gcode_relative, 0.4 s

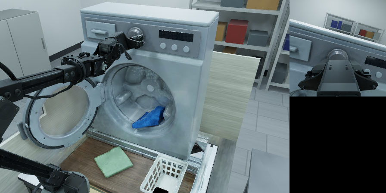R 319 10 422, 100 3 4, 1 -96 27, 42. Camera -198 -285 613, 76 38 -53, 45 -89 0

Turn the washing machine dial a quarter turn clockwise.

G91 G1 X-0.1 Y0.3 Z-0.4 A46.4 B0.1 C2.4 S27.3
